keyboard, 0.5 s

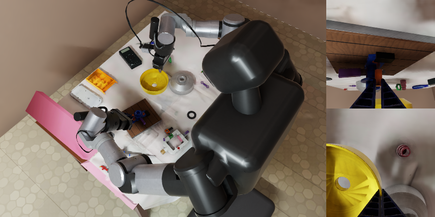R -21 1042 827, -18 98 3, 43 6 90, 3. L -157 1097 595, 40 77 50, -77 -1 64, 10. Camera 1153, -1 86 50, 100 1 0

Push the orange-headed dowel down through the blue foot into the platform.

R> x3 L> k1 x10
